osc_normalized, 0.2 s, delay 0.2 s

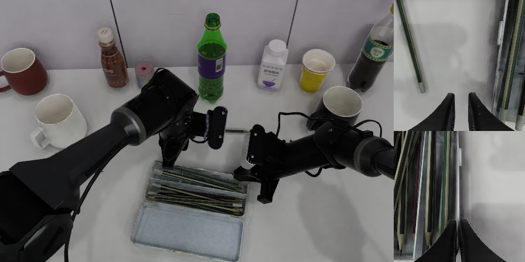R 342 -80 33, 12 65 -75, 98 -19 0, 2. L 395 49 70, 22 3 -98, -96 17 -21, 11. Camera 5 1 713, 55 1 -84, 0 -100 -1

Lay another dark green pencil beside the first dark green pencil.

[0.000, 0.000, 0.000, 0.000, 0.000, 0.000, 0.99, -0.053, 0.006, -0.006, 0.024, 0.013, -0.024, 0.79]
